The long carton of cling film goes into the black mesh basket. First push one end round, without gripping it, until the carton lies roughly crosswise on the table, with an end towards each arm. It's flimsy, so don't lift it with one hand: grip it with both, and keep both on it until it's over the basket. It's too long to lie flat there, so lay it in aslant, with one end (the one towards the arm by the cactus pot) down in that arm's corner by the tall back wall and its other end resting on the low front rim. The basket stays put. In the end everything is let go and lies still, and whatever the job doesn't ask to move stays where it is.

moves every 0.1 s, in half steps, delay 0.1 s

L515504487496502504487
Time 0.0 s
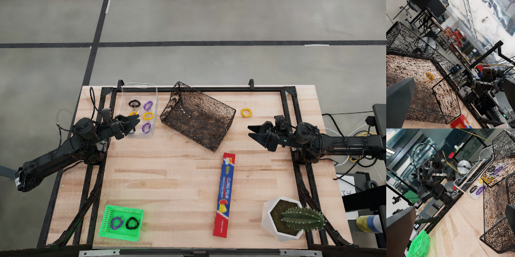C565 R545703343403499524517572568081 L437702356590495543524423440081

L528506474493502509487
L559514445482504523492
L585522419471506534500
L605528401462508543500
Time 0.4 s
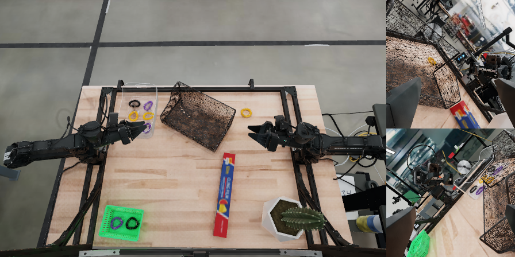C565 R545703343403499524517572568081 L447705345591514539534421448068

L611534395458510549500
L614536391456512548500
L612538391456512548500
L612538391458512547500
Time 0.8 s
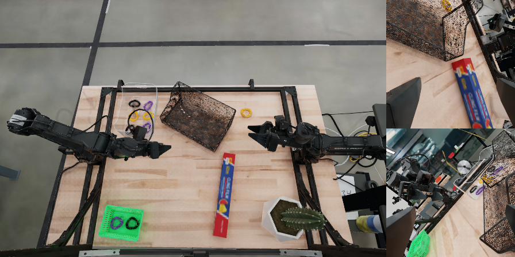C565 R545703343403499524517572568081 L470713324581554522559425469068

L612540391458512547500
L612542389460512545500
L610544389460510545500
L608548393462510543500
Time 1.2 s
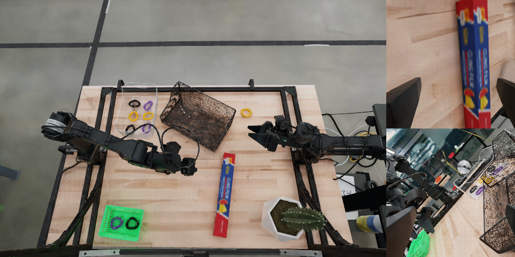C565 R545703343403499524517572568081 L492722302559580498579441483068

L605550395462512541500
L590552407467510535500
L575554422471508532500
L549544448478506522500
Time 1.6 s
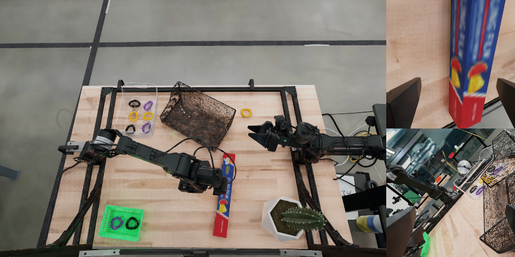C565 R545703343403499524517572568081 L511733284536590475591461490068

L531534469485504515500
L515518487493502507500
L504506496
hold
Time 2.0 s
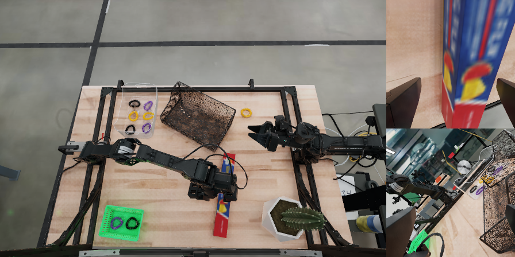C565 R545703343403499524517572568081 L514738280529591469594467492068

hold
hold
L509502489500500496500
L520506478503498494500
L528524472507498493500
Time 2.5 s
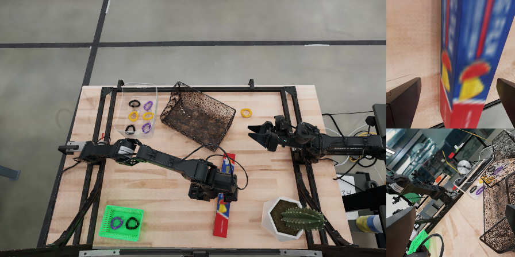C565 R545703343403499524517572568081 L516738278531590469593465492068

L534540473507496491500
L524542480505498494500
L511536487
L491516493502504502500
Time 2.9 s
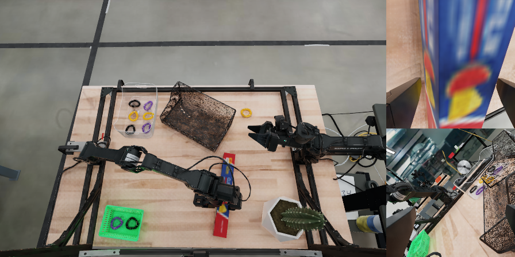C565 R545703343403499524517572568081 L520746274534590473592462492068

L477504492501508506500
L455496488503518510500
L441496483505524514500
L423496481513526517500
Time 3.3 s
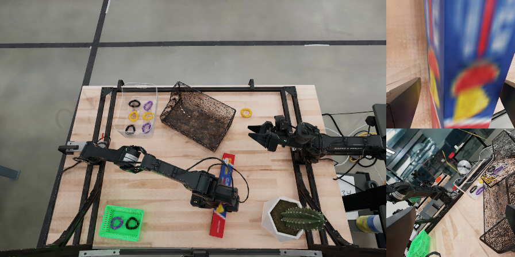C565 R545703343403499524517572568081 L514745272527592472593467482069

L415498485521526518500
L411498490529528515500
L412498498533526511500
L413498505536526505500
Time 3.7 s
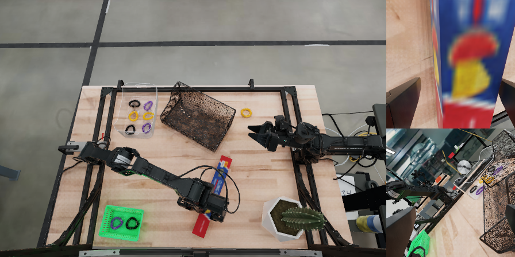C565 R545703343403499524517572568081 L497743270514598484590481460069

L413498509538528505500
R487504493503496494493 L414502517538528503500
R471508487505492488493 L414502523536530501500
R442516473515482471500 L421506527526530498500
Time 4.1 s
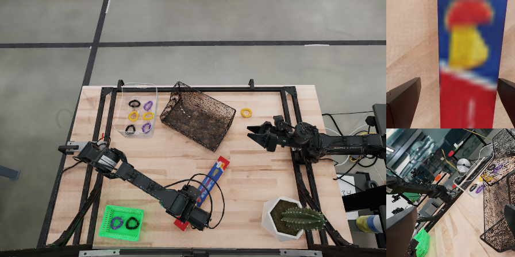C565 R542704341402502522517570569074 L479743273511599507580495440069

R421522463522474458500 L427504532519530494500
R409526456527468448500 L436504547511530493500
R409530458527466444500 L439502555509532493500
R409532458529466444500 L447504562507534493500
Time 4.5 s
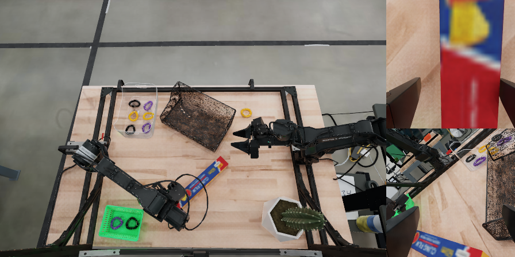C565 R525710334406534505523550583074 L466742281518598511565497424069

R409532456529466444500 L446504566507534493500
R407534456529466446500 L452502570507534491500
R407534456527466446500 L456502572507534491500
R405538458527466444500 L461502577505534490500
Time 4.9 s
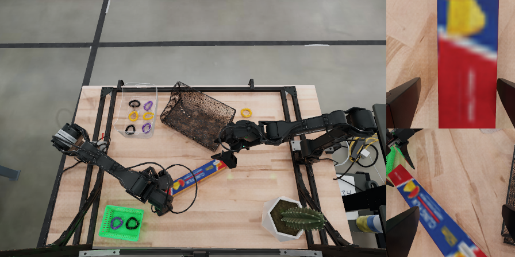C565 R506716325426567494515525596074 L456742295526596510544497410069

R407542456527466444500 L463502577505534492500
R417548463527466448500 L470502574505532492500
R429554468524470450500 L476502570503530492500
R456550480519478462500 L483502555503524494500
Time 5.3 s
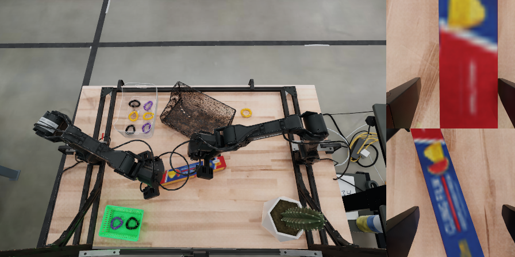C565 R489726317458590494497505600074 L450742310533594504523496403069

R479540490512486475500 L491500539503516494500
R492522497505492488500 L494500518500508498500
R498508500 L497502506
hold
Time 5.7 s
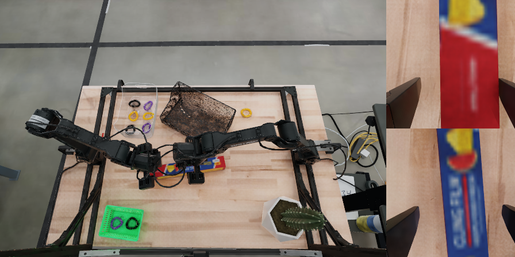C565 R486732315468595497491500600074 L448743315535594502515496401069

hold
hold
R500514504502498502494 L500502496503500494500
R499528508500494502494 L505502492503500490500
R495550508500492504500 L507508493506498476500
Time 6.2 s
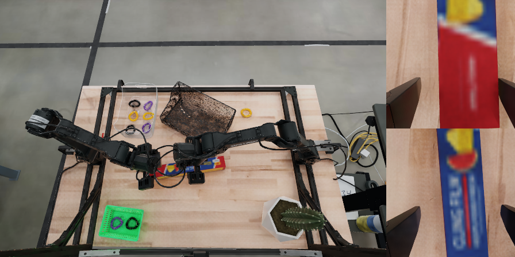C565 R486734316467594497489500599069 L448743314538593503514497401069

R491562509500490504500 L507514493509496467500
R494560505500494502500 L502516496508496475500
R496548502 L504512498503498486500
R496532500 L504508500
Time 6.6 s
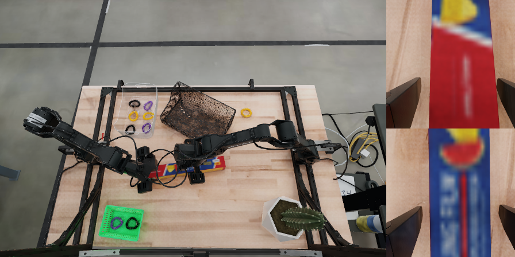C565 R485745317466594495485500599068 L449746313552585508516499401069

R496522500 L500508500
R498512500500500500469 L500504500500500500470
R500506500500500500469 L500502500500500500470
R500502500500500500481 L500500500500500500480
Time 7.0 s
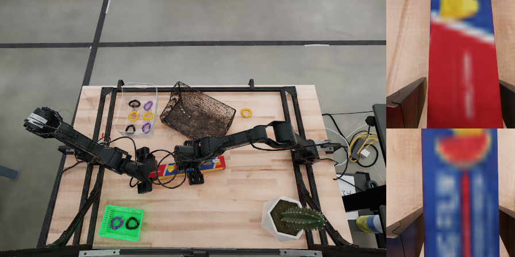C565 R485748317466594495485500599051 L449747313553585507516499401051

R500500500500500500487 L500500500500500500487
R500500500500500500487 L500500500500500500487
R500500500500500500487 L500500500500500500487
R498488500 L498488500
R496476500 L496476500
R490448497 L492446499
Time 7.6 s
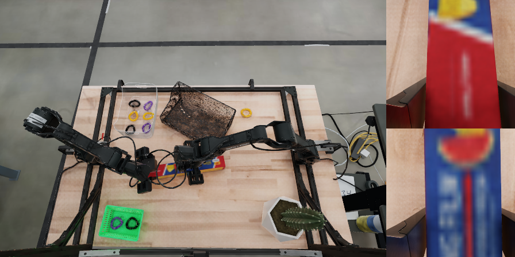C565 R484746317466594495485500599051 L449745313553585507516499401051

R486424495500502502490 L486422499500502500490
R480402504500506504490 L481402512500506502490
R477396514499508506490 L476392524500508504490
R473402536497506508490 L472394546497508506490
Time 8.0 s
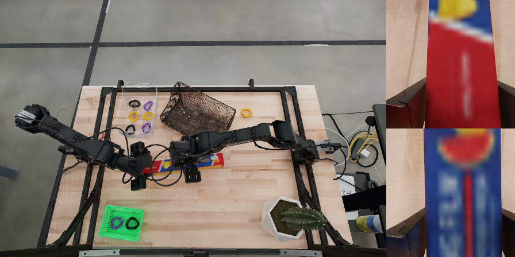C565 R481729318465593496488500599051 L445727315551586506513499401051

R469412556493504509490 L471402560495504506490
R475432578491498509490 L477420576491498509490
R484448593489494511490 L487432585489494509490
R501474600485488513490 L507456585485488511490
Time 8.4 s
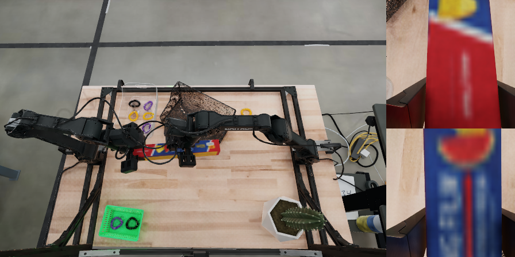C565 R476716332459591490487505599051 L440711329545589500514494401051

R513490600483482513490 L523472578483484511490
R532514589483478511490 L543496564481480510490
R543526578483478513490 L556510553481480508490
R544538554485482509490 L555522533485482507490
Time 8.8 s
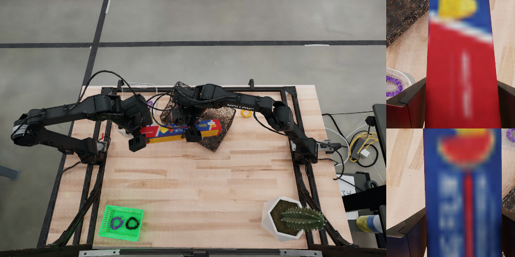C565 R481718350455585473473516595051 L447709343538592495529483406051

R539538537489486507490 L549526518488486505490
R528530521494492503490 L534526507494492501490
R517524514 L524524504
R507510507 L510512499
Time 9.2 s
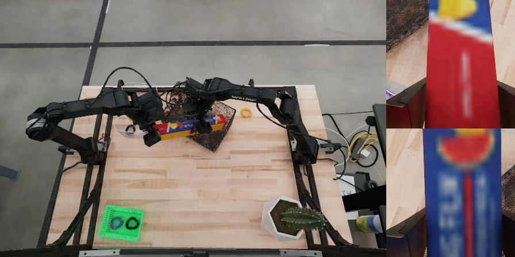C565 R487724355455582465465520592051 L454715346536593493536479409051

L504502498
R498496502
R498494502
R500494502
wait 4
R501508506 L502508502
R503516508 L503516506
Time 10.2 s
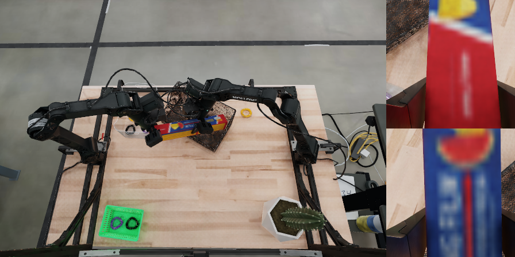C565 R488725355454582465466520592051 L455716346537593493536479409051

R505528510500504500490 L505530510498504500490
R505536510 L505538510500506500490
R503536506 L503536508
R502528504502502500490 L502530504
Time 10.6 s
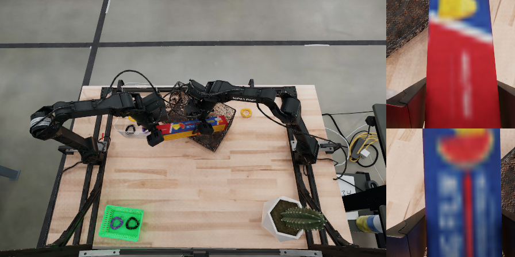C565 R489732357454582466467520592051 L456722348537593493534479409051

R502520502 L502522500
R500514500 L500516498
R500506500500500500516 L500508498498500500516
R500502500500500500516 L500502498498500500516
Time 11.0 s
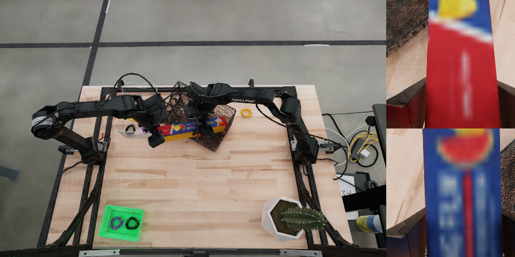C565 R489734357453582466468520593054 L456725348537593492534479408053

R500502500500500500513 L500500498498502500513
hold
R500504496
hold
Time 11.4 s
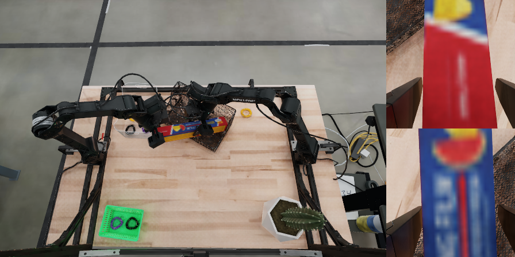C565 R489734358453582467469520593066 L456725348537592491532478408066

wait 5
R500486502 L498486504
R498470504 L496472504
R498444502 L492448501
R500428498 L486430499
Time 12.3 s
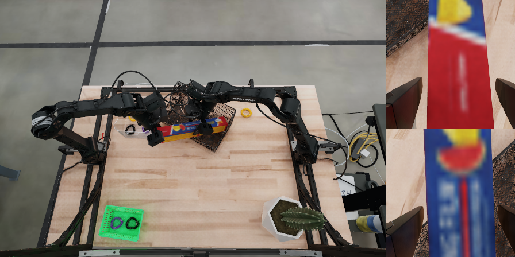C565 R489729358453582466469520593066 L455720349537592491533478408066

R511414489 L471410485
R522410482 L458400472
R532418475 L447404459
R540432475 L441412457
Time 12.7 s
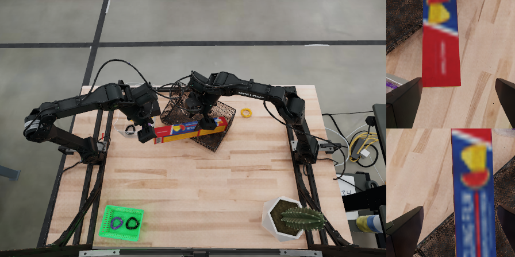C565 R492711355453582466468520593066 L448701344537592491532478408066

R534454481 L453436466
R525474486 L466458477
R513490493 L485482491
R504496498 L494494495
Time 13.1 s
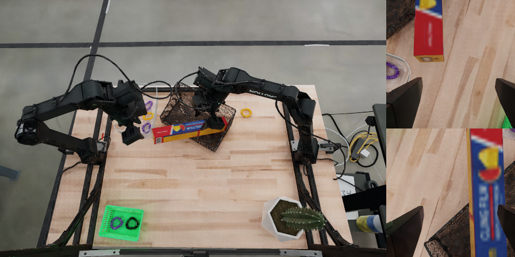C565 R497705352453582467468520593066 L441691338537592491532478408066

hold
hold
hold
hold
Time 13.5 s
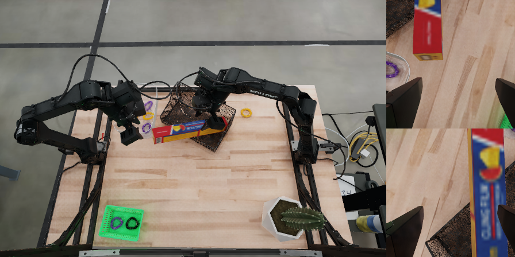C565 R497705352453582467469520593066 L441691338537592491532478408066

hold
hold
hold
hold
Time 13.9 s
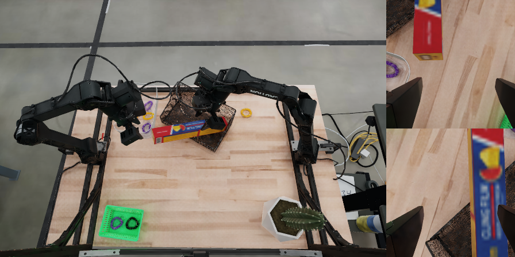C565 R497705352453582467469520593066 L441691338537592491532478408066

hold
hold
hold
hold
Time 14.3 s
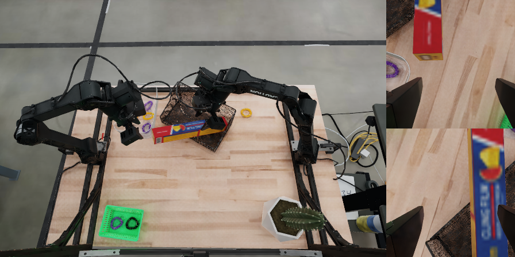C565 R497705352453582467469520593066 L441691338537592491532478408066

done
